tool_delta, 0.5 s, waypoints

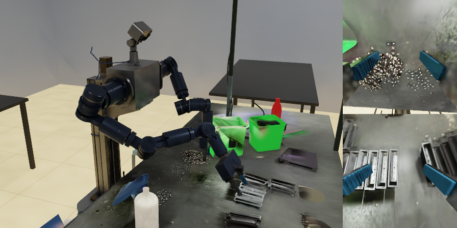R 319 815 1271, 51 82 -26, -44 0 -90, 92. L 195 849 1642, 1 100 0, -32 0 -95, 74. Base. Camera 911, 0 34 94, 100 0 0

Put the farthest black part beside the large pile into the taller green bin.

R500500500500500500500 L523499536500500501505 B500500500
